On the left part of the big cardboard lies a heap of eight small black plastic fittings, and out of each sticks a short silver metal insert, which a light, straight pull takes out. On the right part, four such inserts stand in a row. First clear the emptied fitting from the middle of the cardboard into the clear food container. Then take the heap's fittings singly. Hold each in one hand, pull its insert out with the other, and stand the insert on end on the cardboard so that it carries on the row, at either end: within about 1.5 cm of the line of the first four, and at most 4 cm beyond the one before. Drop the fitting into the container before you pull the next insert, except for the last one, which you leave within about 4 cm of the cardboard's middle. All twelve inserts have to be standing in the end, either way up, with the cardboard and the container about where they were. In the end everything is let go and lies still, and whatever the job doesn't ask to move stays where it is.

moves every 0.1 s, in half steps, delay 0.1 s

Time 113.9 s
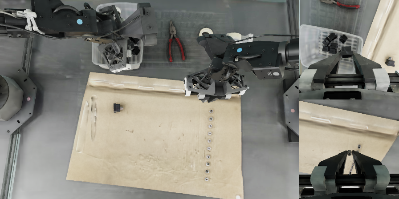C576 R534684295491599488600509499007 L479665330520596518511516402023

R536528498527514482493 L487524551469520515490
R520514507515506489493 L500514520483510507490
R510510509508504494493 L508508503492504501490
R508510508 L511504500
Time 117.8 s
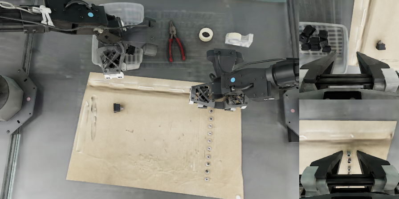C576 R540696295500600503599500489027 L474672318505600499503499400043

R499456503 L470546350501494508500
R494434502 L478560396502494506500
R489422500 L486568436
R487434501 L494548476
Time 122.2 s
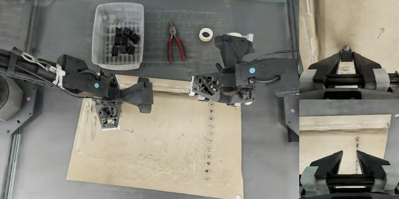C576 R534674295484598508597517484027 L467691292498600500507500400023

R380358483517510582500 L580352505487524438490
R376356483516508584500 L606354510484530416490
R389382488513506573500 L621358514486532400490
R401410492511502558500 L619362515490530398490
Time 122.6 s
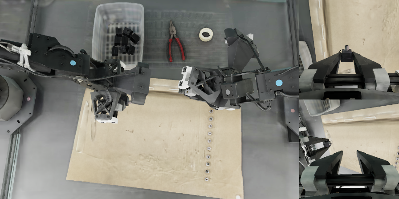C576 R514651293442579519576561478027 L481668292534593489486493401023

R431450496510498535500 L594390513491518417490
R457482496509496516500 L573414513493508436490
R477496497504496505500 L538450508492500466490
R486498493 L516472506494496485490
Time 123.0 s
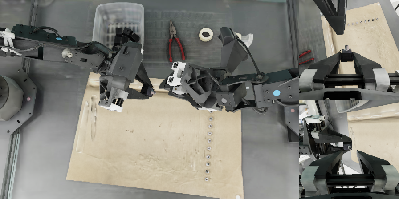C576 R504643293428566524562576480027 L496652293570568478468501405023

R491498493 L504484505496496495490
R493498494 L503488507
R493498494 L502490506
R494500496 L503488507
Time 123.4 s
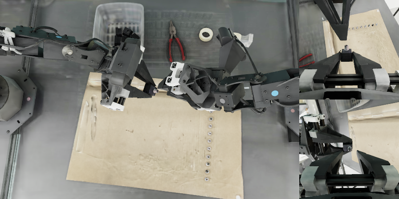C576 R503643293428565523562576480027 L497650293572566477469500405023

R494500496 L502492506
R496500495 L503494503
L503496501
hold
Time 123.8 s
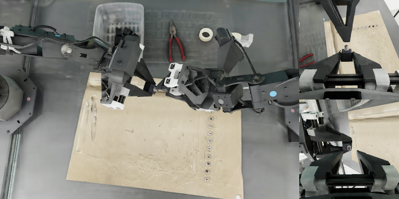C576 R502643292428565523562576481027 L497650294573565477470500405023

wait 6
R496502502
R493506503
R487514505
R482518508
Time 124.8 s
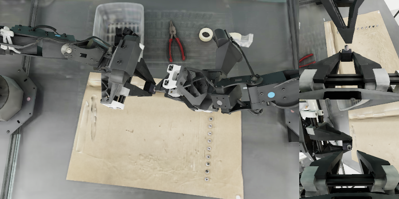C576 R501644292427565522562576482027 L498649294573565478470500405023

R482516510
R484512513
R490506513
R496502512
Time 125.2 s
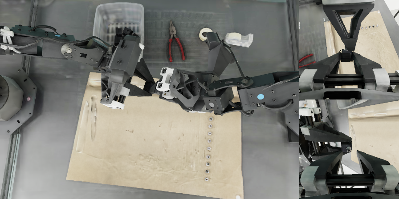C576 R498646292427565522563576483027 L498649294573565478470500405023

R499498509
R501498508
R501498508
R501498508
R502500504
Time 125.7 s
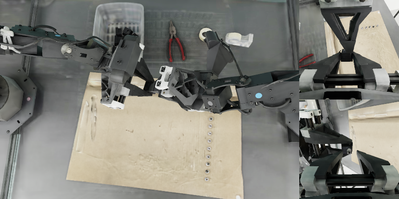C576 R498647293427565522563576482027 L498649294573565478470500405023

hold
R500498500500500500473
R500498500500500500473
R501500502500500500486
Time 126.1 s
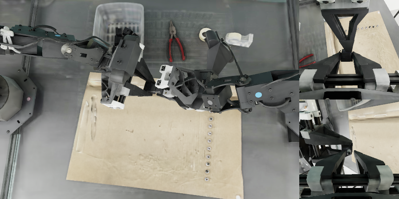C576 R498647293427565523562576481011 L498649294573565478470500405023

R500500500500500500493
R501500502500500500493
R500500500500500500493
R504496500
R509492496
R518484497
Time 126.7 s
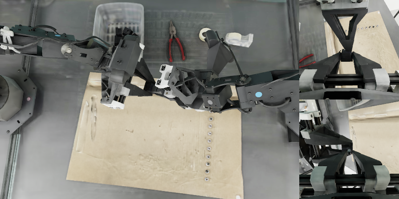C576 R498646293427565522562576481007 L498649294573565478470500404023

R525482492
R538484493501498491493 L497506499
R549496493499494481493 L497502499
R588528502490490450493 L499526487500498515490
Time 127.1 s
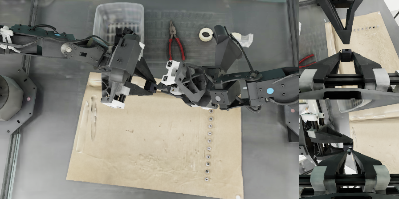C576 R502643293429567523564575481007 L498649294573564478471500404023

R624552515484488424493 L503548475502494530490
R646600528477488408493 L507596449508488560490
R652634527471486406493 L509632429513486583490
R633664518474488418493 L511652422520482596490
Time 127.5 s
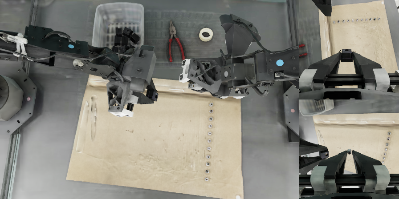C576 R523654297464592512591538486007 L498659289557580481479492402023

R615678510477492429493 L510652426526482598490
R570654501485496459493 L505618446523484575490
R539632495492498480493 L504584464518488553490
R517582495496500491493 L504540483509494527490
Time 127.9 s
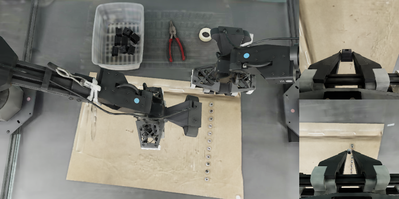C576 R539681300497600501599503489007 L499683276509600495494496400023

R513544495498500494493 L501514493505498511490
R515522494
R513514495
R516512496
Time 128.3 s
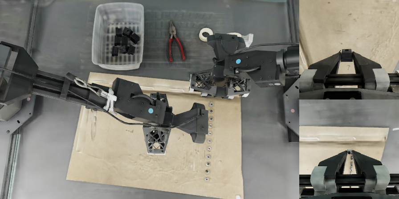C576 R539687300498600500599502490007 L500686275500600498495498400023

R516512496
R515510494
R511508495
R507506497
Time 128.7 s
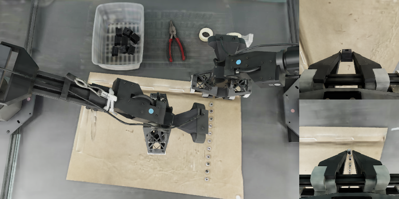C576 R540688300499600500599501490007 L500686275500600499496499400023

R504504498
hold
hold
hold
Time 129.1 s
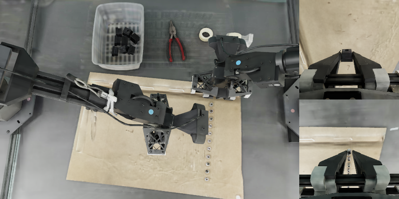C576 R541689300500600500599500490007 L500686275500600499496499400023

hold
R501508497 L500508500
R501516497498502501493 L501510502
R497526497 L501526502
R498534496496502502493 L499540503
R498528496 L496542502
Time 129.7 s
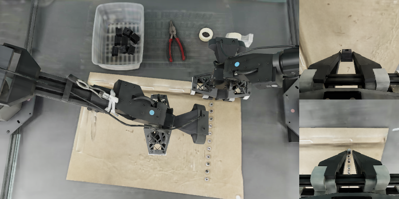C576 R541692299500600499599500489007 L501688275501600499496499400023

R499520498 L493544503
R501514502 L491534504
R501510502 L491524504
R499504503 L491516504
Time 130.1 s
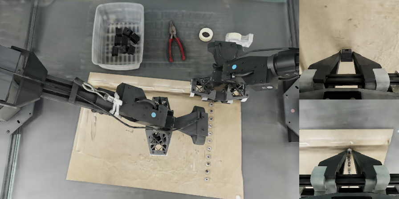C576 R541696299500600498599500488007 L501694275502600498496499400023

L489512505
L489510505
L491508504
L491508504
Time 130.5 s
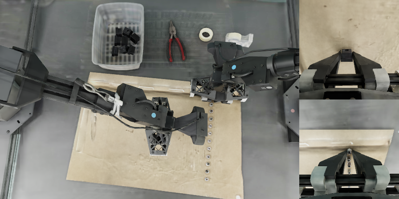C576 R541696299500600498599500488007 L501694275502600498496499400023

L490508502
L491506504
L494504502
R501500502500500500521
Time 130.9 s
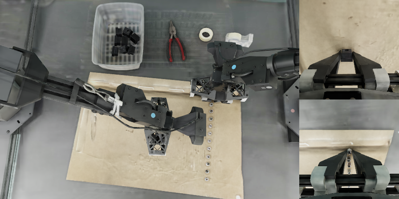C576 R541696299499600498599500489007 L500695275501600499496499400023

R501500502500500500521
R500500500500500500516
hold
hold
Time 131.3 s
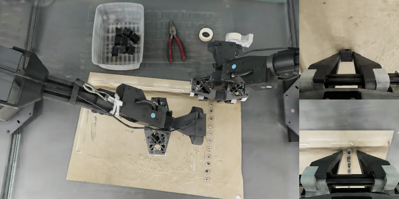C576 R541696299499600498599500489027 L500695275501600499496499400023

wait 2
R500498500 L498500501500500500518
L498500501500498500518
R500464500 L500500500500500500514
R499430498 L505494502
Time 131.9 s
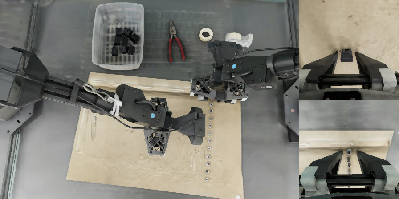C576 R541696299500600498599500489027 L500696275500600499496499400038

R494396500 L503466501
R490380502 L503436501
R490400502 L507400501
R493428503 L516366498499500492500
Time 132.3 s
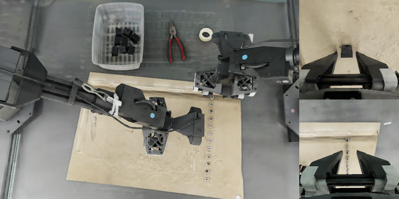C576 R542681299501600497599499489027 L498693275497600499496499400039

R493460503 L514370498499500492500
R490478502 L513380499499500492500
R490486502 L510416498497500493500
R490488502 L511446500499500492500
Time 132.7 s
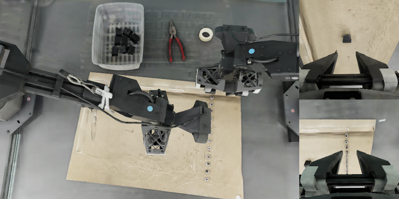C576 R542675299501600497599498489027 L499676275497600499495499400039

R490488502 L511466500500498494500
R489488505 L511470500498500494500
R493490503 L510472498498500494500
R496496502 L510476498498500494500
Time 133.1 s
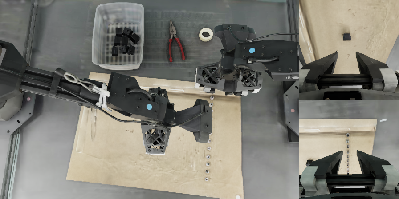C576 R541674299500600498599500489027 L499673275498600499496499400039

R497496499 L509478501500500494500
R498498501 L505486502
L503492501
L503496501
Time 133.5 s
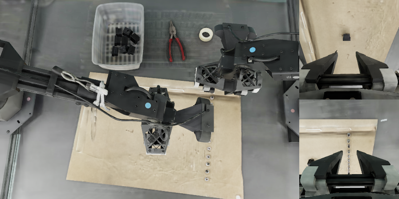C576 R541674299500600498599500488027 L500671275500600499496499400039

hold
hold
hold
hold
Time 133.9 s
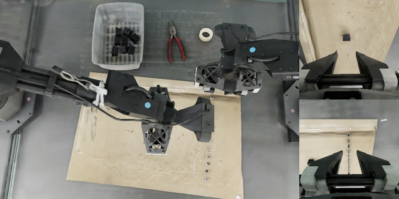C576 R541673299500600498599500488027 L500670275500600499496499400039

hold
hold
hold
hold
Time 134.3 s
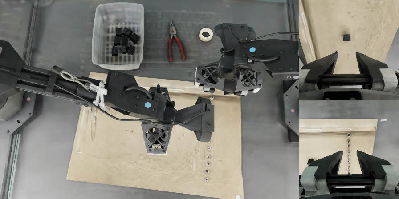C576 R541673299500600498599500488027 L500670275500600499496499400039

hold
hold
hold
hold
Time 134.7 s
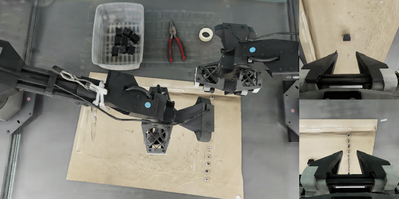C576 R541673299500600498599500488027 L500670275500600499496499400039

hold
hold
hold
hold
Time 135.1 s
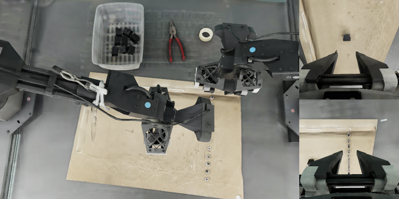C576 R541673299500600498599500488027 L500670275500600499495499400039

done
